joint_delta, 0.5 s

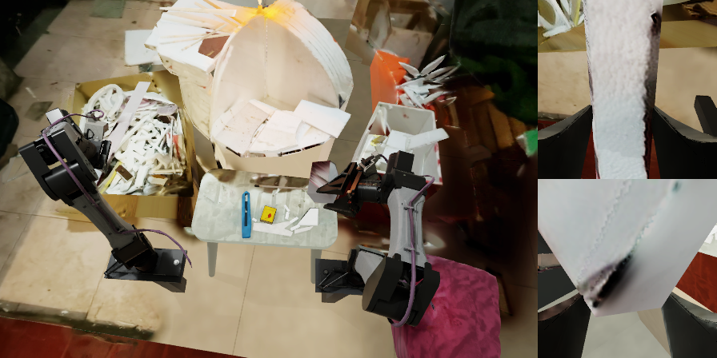R joints -14 59 45 -65 -58 21, 166 -195 616, 30 80 -52, -31 -44 -84, 63. L joints 38 111 73 -36 6 42, 300 554 449, 28 9 -96, -6 -99 -11, 53. Camera -193 -49 1389, 46 1 -89, 6 -100 2

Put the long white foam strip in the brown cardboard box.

R556463478567459629460 L440596498617535402460
